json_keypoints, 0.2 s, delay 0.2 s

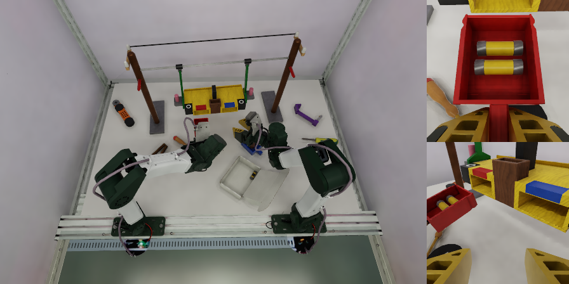R 366 -89 134, 62 77 -16, 77 -63 -5, 40. L 325 58 105, 82 6 -57, 7 -100 0, 13. Camera -172 10 950, 50 0 -87, -1 -100 -1
{"right": {"points": [291.1, -181.4, 152.8, 342.5, -70.2, 135.4, 388.9, -108.4, 132.7]}, "left": {"points": [226.7, 50.9, 173.3, 326.3, 41.8, 105.0, 324.0, 74.4, 105.1]}}

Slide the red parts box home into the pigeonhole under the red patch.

{"right": {"points": [294.2, -177.9, 165.5, 343.4, -65.1, 153.5, 391.1, -102.0, 153.2]}, "left": {"points": [234.1, 43.0, 178.5, 336.2, 41.0, 114.8, 334.6, 60.9, 114.6]}}
